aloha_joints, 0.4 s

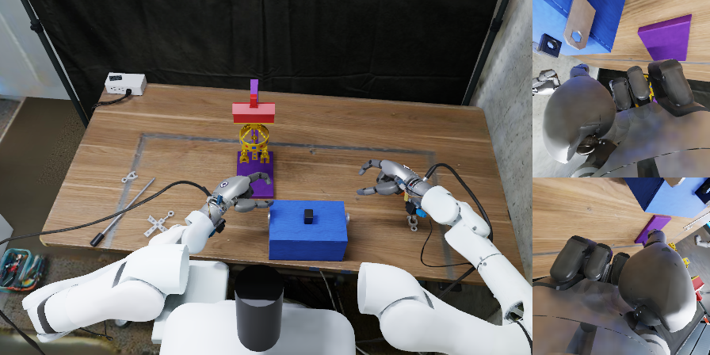R joints -93 -71 20 -117 15 3 14, 469 -227 193, 7 80 -60, -99 13 7, 56, tips 6 -128 241, 9 -199 245, 17 -136 140, 37 -141 133, 51 -143 120. L joints 74 60 27 -137 14 20 16, 418 41 176, 25 -76 -61, 97 22 13, 51, tips -41 134 239, -41 196 240, -8 145 143, 13 145 141, 30 153 122. Camera -339 -14 1292, 59 5 -81, 9 -100 1
[1.288, 1.040, 0.469, -2.393, 0.239, 0.352, 0.284, 0.54, -0.041, 0.134, 0.239, -0.041, 0.196, 0.240, -0.008, 0.145, 0.143, 0.013, 0.145, 0.141, 0.030, 0.153, 0.122, -1.625, -1.240, 0.357, -2.045, 0.265, 0.049, 0.238, 0.59, 0.006, -0.128, 0.241, 0.009, -0.199, 0.245, 0.017, -0.136, 0.140, 0.037, -0.141, 0.133, 0.051, -0.143, 0.120]

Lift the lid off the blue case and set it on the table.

[1.055, 0.944, 0.786, -2.600, 0.577, 0.773, -0.060, 0.53, -0.042, 0.134, 0.239, -0.041, 0.197, 0.240, -0.008, 0.145, 0.143, 0.013, 0.145, 0.141, 0.030, 0.153, 0.122, -1.767, -1.202, 0.576, -2.191, 0.090, -0.040, 0.365, 0.61, 0.006, -0.129, 0.241, 0.009, -0.199, 0.245, 0.017, -0.136, 0.140, 0.037, -0.141, 0.133, 0.051, -0.143, 0.120]
